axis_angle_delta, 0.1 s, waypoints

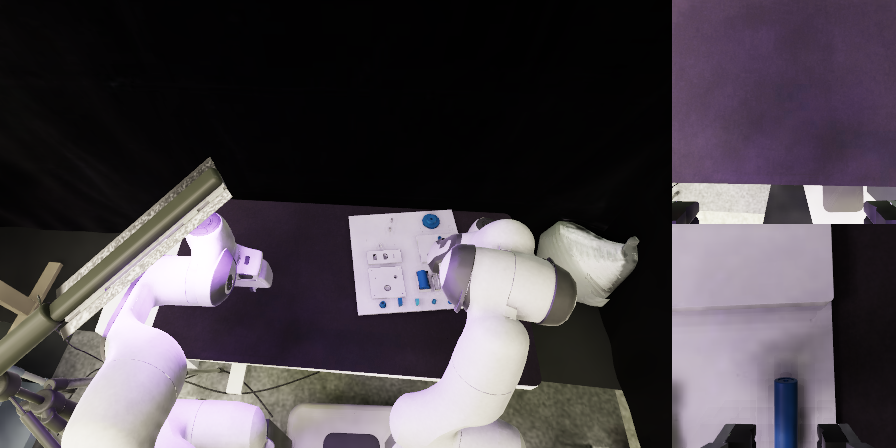R 496 -415 44, 0 0 -100, 4 -100 0, 30. L 328 243 305, 0 1 -100, -5 -100 -1, 78. Camera -102 -42 1215, 56 3 -83, 2 -100 -3

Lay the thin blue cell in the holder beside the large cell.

right position: -0.1 0.0 -0.4; rotation: 0.13 0.63 -0.77 0.3; gripper: 3.1
